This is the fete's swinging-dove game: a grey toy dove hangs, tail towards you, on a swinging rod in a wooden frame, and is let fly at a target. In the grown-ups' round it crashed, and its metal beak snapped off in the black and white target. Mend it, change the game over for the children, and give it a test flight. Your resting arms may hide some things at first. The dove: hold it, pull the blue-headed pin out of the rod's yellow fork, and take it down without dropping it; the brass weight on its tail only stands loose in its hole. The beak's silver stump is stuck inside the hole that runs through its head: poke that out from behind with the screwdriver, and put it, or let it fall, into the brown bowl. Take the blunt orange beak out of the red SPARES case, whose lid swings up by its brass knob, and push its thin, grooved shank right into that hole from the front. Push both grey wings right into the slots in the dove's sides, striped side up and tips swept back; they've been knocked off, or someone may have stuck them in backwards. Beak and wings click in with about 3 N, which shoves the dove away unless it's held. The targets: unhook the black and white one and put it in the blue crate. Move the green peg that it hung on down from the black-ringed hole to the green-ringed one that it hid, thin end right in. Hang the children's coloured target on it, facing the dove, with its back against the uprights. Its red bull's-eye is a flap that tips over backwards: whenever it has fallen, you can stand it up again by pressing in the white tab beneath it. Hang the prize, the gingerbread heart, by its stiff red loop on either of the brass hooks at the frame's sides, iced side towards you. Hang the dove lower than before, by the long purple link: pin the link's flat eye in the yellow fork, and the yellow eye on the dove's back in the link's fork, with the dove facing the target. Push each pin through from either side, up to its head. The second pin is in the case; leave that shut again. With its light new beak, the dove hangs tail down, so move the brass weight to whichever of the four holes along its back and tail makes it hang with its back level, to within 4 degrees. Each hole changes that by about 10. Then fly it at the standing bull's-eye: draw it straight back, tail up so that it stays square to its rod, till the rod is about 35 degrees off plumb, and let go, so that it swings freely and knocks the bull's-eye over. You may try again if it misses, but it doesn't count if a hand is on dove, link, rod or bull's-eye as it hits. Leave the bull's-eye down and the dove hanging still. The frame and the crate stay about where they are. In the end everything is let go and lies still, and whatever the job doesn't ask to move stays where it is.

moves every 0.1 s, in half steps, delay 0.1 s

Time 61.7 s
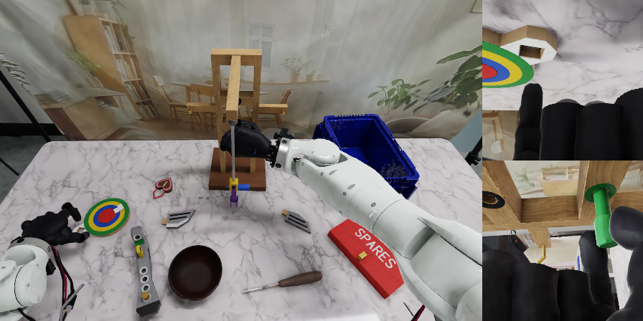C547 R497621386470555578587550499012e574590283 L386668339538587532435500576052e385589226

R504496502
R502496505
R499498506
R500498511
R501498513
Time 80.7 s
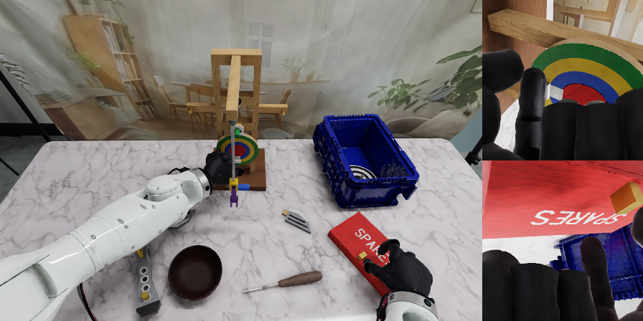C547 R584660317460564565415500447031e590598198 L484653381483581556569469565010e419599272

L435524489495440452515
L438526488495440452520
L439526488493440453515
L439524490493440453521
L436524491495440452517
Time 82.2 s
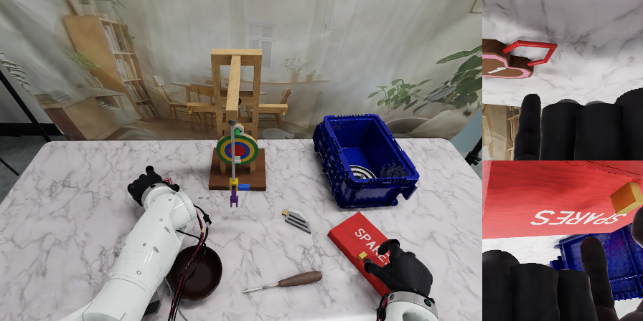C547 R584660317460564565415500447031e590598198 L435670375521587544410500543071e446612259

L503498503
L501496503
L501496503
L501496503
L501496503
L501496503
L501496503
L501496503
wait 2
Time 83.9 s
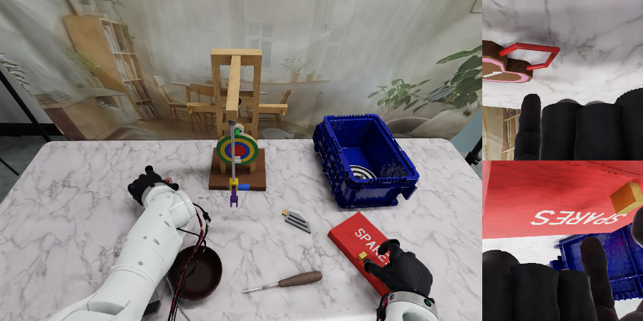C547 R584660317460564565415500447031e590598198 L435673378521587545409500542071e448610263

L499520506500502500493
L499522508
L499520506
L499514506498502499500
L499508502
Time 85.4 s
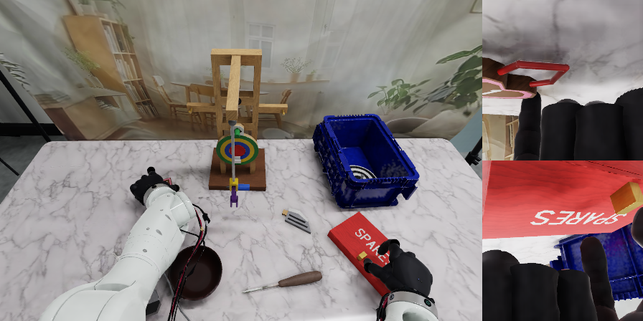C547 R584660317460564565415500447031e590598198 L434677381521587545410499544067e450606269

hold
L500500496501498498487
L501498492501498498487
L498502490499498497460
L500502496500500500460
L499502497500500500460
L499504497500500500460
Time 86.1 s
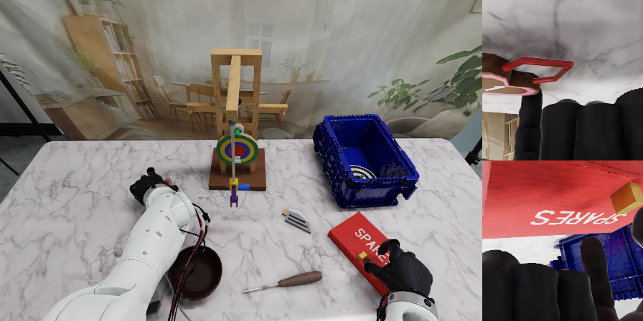C547 R584660317460564565415500447031e590598198 L434676380522586546410500543056e450607267

L499502497
hold
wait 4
L499484497
L499466497
L501442503503508508490
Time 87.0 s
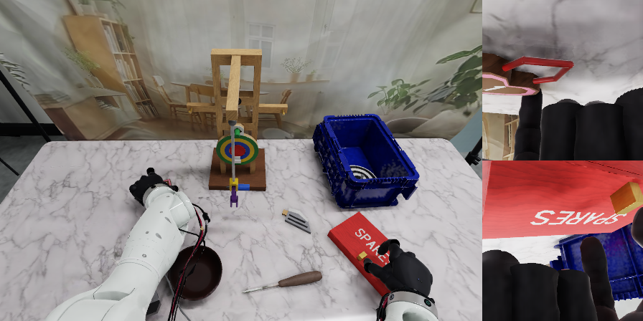C547 R584660317460564565415500447031e590598198 L435675380523586545410501543056e450608265

L506430505504514515490
L515434505509528530490
L524444504512540542490
L527456499511546544490e461518461
L526456501511546544490e456512465
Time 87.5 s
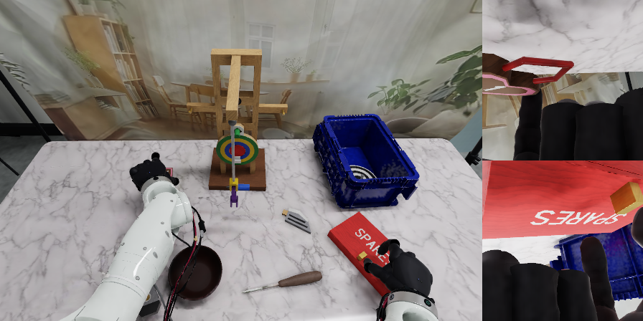C547 R584660317460564565415500447031e590598198 L438659381512588546425477562056e442613257

L523456502511544544490
L525454502511546544490
L525452502511546544490
L523450502512544547490
L525450502513544545490
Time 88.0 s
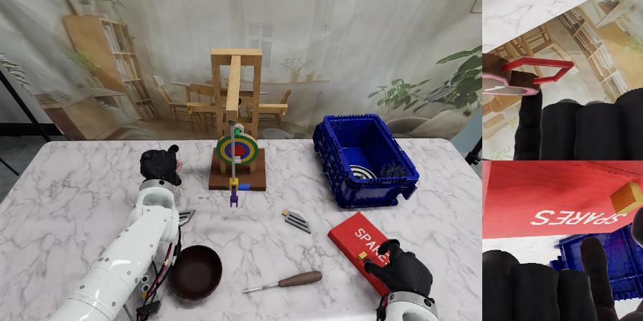C547 R584660317460564565415500447031e590598198 L445648381497585553471449581056e429613251

L527452503511546544490
L524448506513546545490
L523444508513546545490
L523446508513544545490
L523444508515544546490
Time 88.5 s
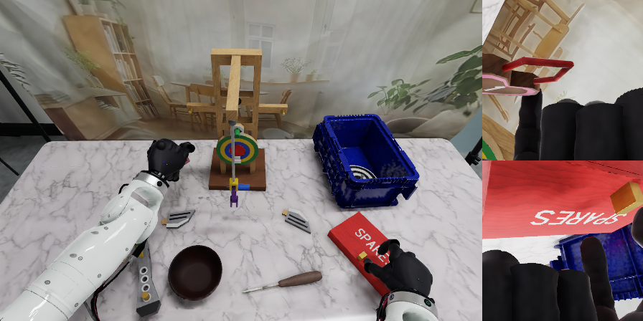C547 R584660317460564565415500447031e590598198 L453637382488576564529441576056e413607253

L524444506513546545490
L523444508513546545490
L522442510513544545490
L522444510513544545490
L522442510513544545490
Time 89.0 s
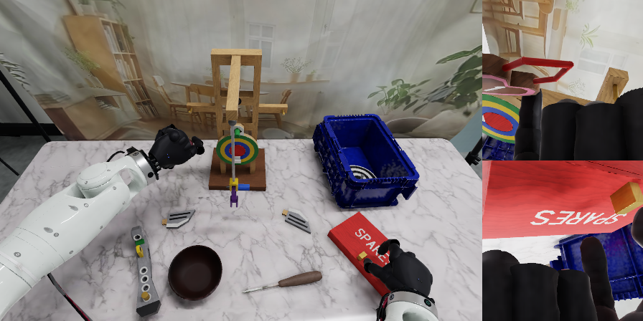C547 R584660317460564565415500447031e590598198 L460625382489564576577457547056e402596262

L521444512513544545490
L521442512514544543490
L521442512514544543490
L515452511511534535490
L512460512508526527490
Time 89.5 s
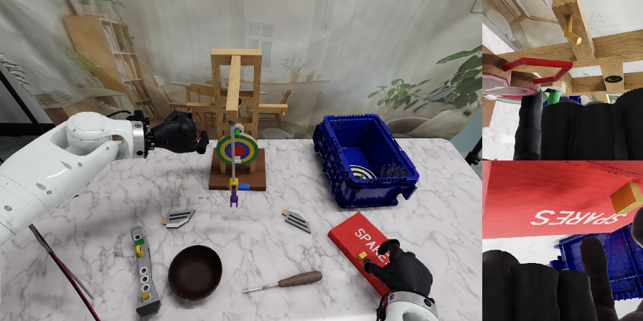C547 R584660317460564565415500447031e590598198 L466613383499553585599490507056e399583273

L508478506504514515490
L502486505
hold
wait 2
L500498511
L498500519501500503490
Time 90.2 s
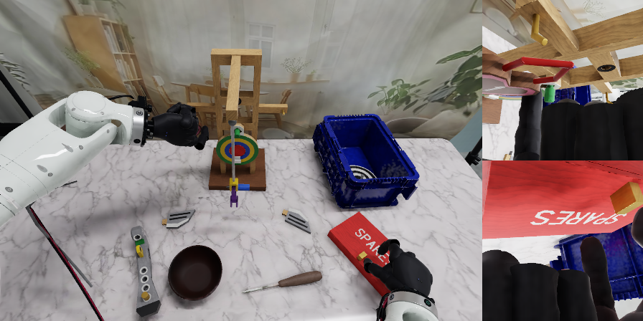C547 R584660317460564565415500447031e590598198 L467609385502551586600499498056e400578278

L500502524
L502502525
L502504525
L502504525
L503510519
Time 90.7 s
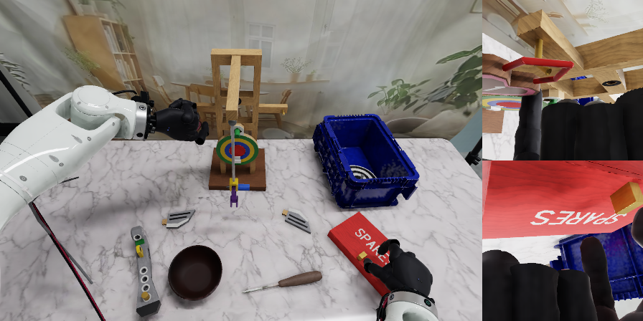C547 R584660317460564565415500447032e590598198 L467610390501551586600501498056e404577282

L501514512
L502520505
L501520503
L503514499
L501510498
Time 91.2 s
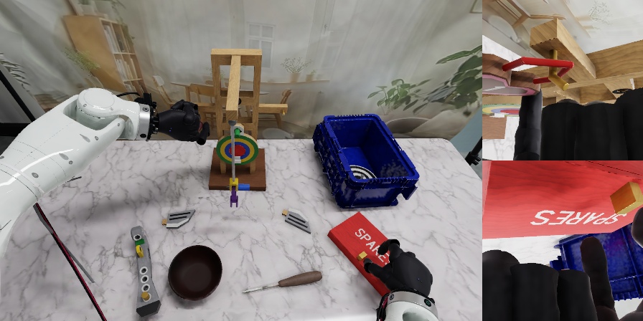C547 R584660317460564565415500447032e590598198 L467613393501550586600501499056e407578284

L503504499
L503504499
L503504499
L503504499
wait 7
R491512509
R483526519
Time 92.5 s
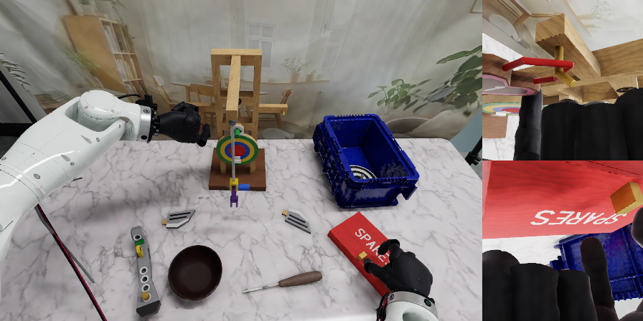C547 R584660317460564565415500447032e589598198 L467614392501551586600500498056e407578284

R479532523500502500495
R479530523500502500495
R487518514500500500470
R498506505500500500472
R502502501500500500486
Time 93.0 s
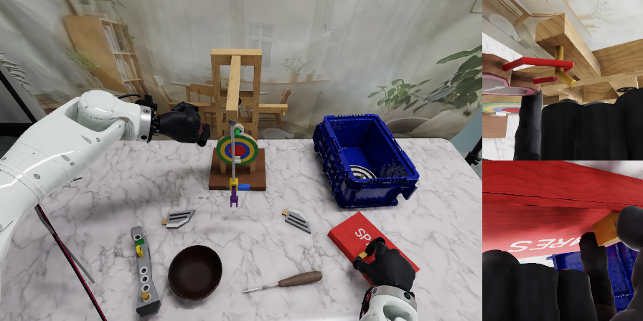C547 R580666321460564565415500448018e586603203 L467614392501551586600500498056e407578284

R502502501500500500486
R502502501500500500486
R503492503493500510490
R505480504487500520490
R510462507481500533490
R516452509477500542490
R521448512475500541490
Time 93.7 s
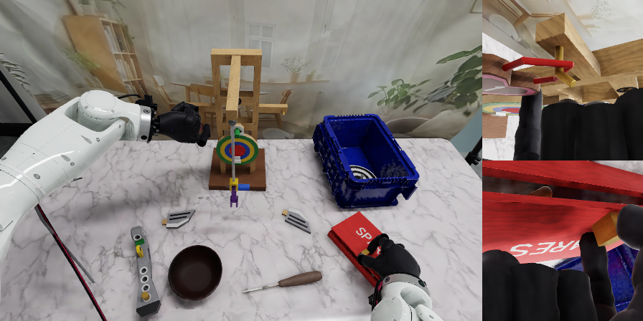C547 R581662322447563557417477449017e592599203 L467614392501551586600500498056e407578284

R524450515475500541490
R529454517475500541490
R534456522475500541490
R540462524475502541490
R542464528475502541490
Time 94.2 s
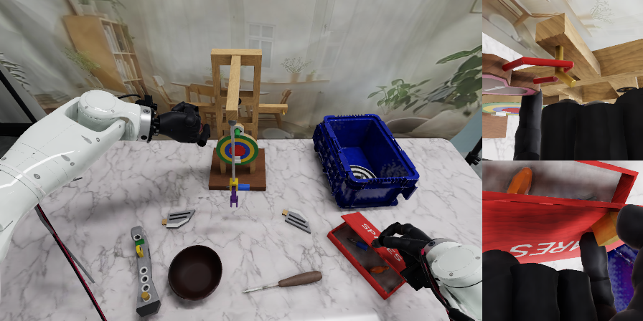C547 R586651325424548542436434460017e603592211 L467614392501551586600500498056e407578284

R546470529475502541490
R548474530475502541490
R550480531475502541490
R549484533475502541490
R547492532476502540490
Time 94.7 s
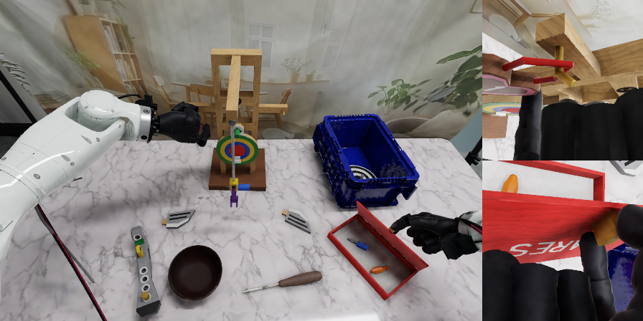C547 R596645331409523533469407481017e611587228 L467614392501551586600500498056e407578284

R544496528477502536490
R533498524484502526490
R525500518488502517490
R513500510494502508490
R506498507
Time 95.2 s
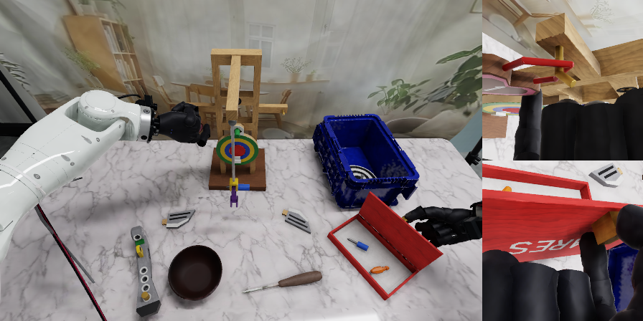C547 R603644336405505531494400496017e611584246 L467614392501551586600500498056e407578284

R503498503
R501498503
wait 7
R501500503500500500514
hold
R499498502502500501496
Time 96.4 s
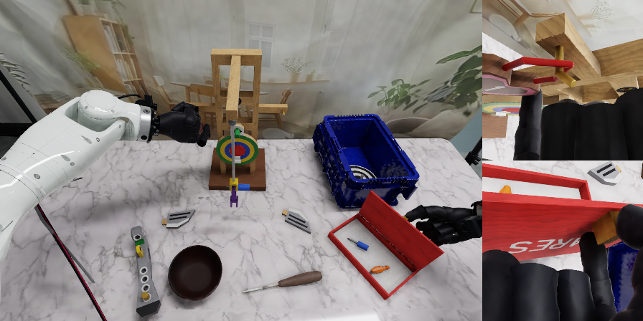C547 R604644336405505532494400497020e611584247 L467614392501551586600500498056e407578284

R499502497500500500491
R498504495
R497502497
hold
hold
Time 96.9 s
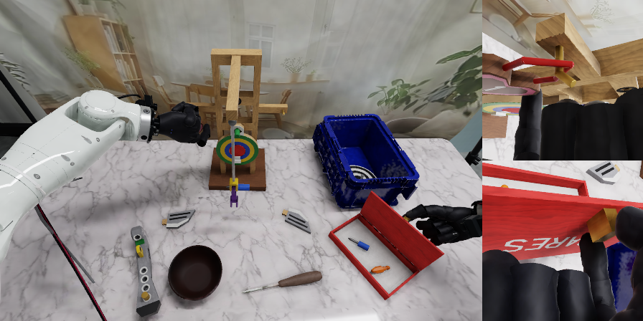C547 R604644337405505532493400496017e611584247 L467614392501551586600500498056e407578284

R499502497499500502516
R499502497499500502516
R530498491500498500509 L500500500500500500514
R561494486503496499500 L500500500500500500514
R557464464523486493500 L499500469498500499516
R533436445544476489500 L496502439498500499509
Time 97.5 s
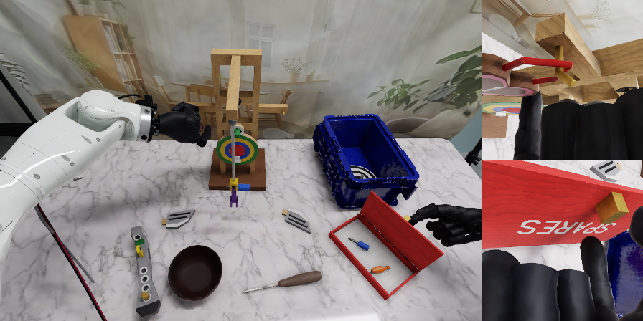C547 R611641335404504529494401491030e612582247 L468614391501551586600500498064e406578282

R489438436552468477500 L479524420486494498500
R453446439552464471500 L462542413474490495500
R414464447547462468506 L450554414468486494495
R399482457542464469506 L445560417465484495495
R387500463537466471505 L445560417465486495492
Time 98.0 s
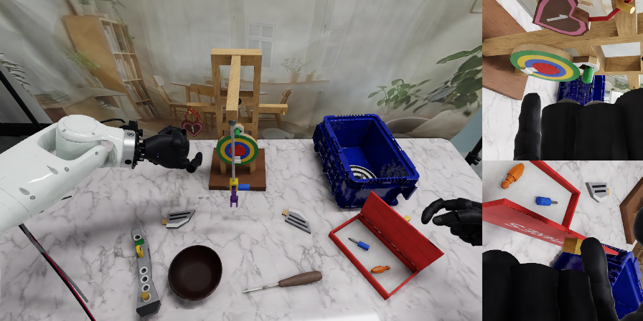C547 R603627323402519505482420443034e618574223 L460622372497567574600497507068e393581269

R390512473535468470500 L445560417465486495494
R389526475533468471500 L445560417465484495492
R390536477532468473500 L445560417463484495494
R391548474531468474500 L443560416463484495493
R394554473529468474500 L443560418465484495495
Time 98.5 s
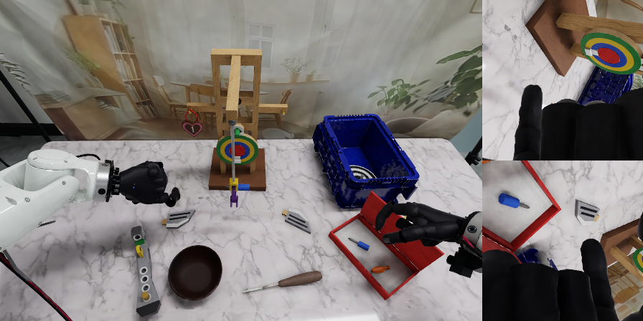C547 R576632318413548490482450415036e614578212 L447638350493588548597496522053e384580255

R400564469528468475500 L443562416465486495500
R404568470530468476500 L445562417463486495500
R411574469530468476500 L454552431469486495500
R414576468530468476500 L460540447477488498500
R421584467530470476500 L478520471487494499500
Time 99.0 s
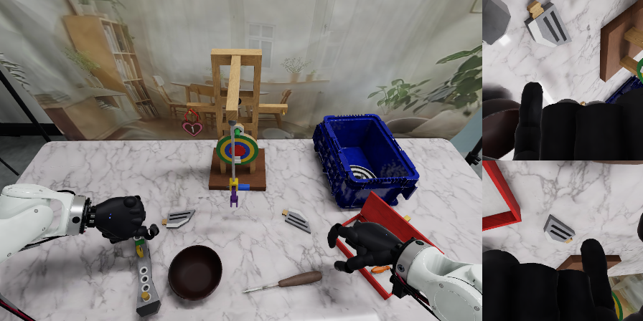C547 R554649313433573487499481402037e611583211 L435652331494598519594499535049e380577246

R427588467530470476500 L489506491
R443576470523476482500
R459560475517482486500
R480534487510490493500
R492514492
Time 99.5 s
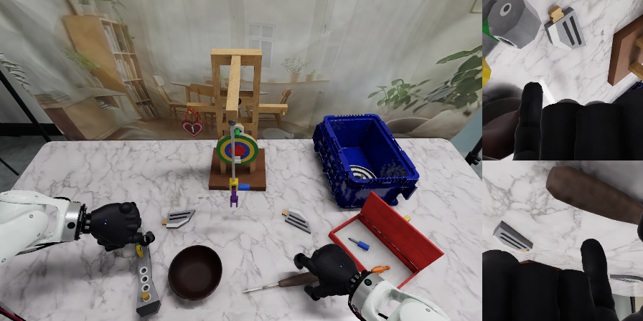C547 R540666307450586493520504402037e605591212 L433653329494599516593500536049e379576245

R501506498
R499504497
R497504497
R497504497
R497504497
R499504497
R499504497
R499502497
R499502497
R499504497
R499504497
R499502497
hold
R499502497
R499502497
R499502497
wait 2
R502510501
R505520504
R505522509500502500500
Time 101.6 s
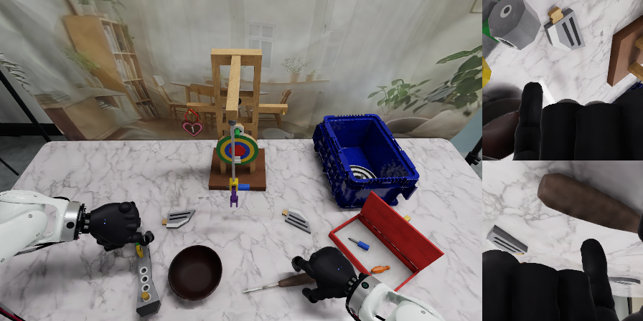C547 R540668307450586493521504402037e604592213 L433653329494599516593500536049e379576245

R504514506
R502514505500502500496
R504520506
R504522506
R506518507
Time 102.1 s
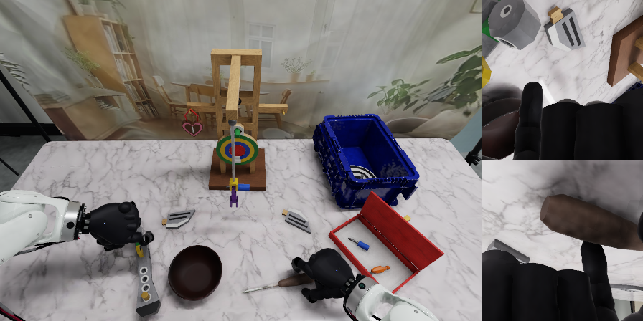C547 R540673308450586493519504402036e602595214 L433653329494599516593500536049e379576245

R504514506
R502506505
R502502501
hold
hold
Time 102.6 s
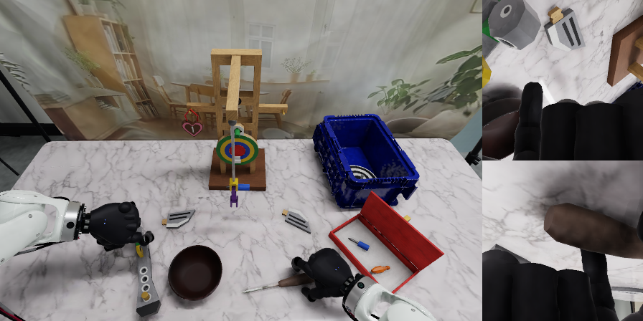C547 R540674309450586494520504402036e601596215 L433653329494599516593500536049e379576245

R500500500
hold
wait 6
R501500498500500500490
R501500498499500502490
R503500499500500500472
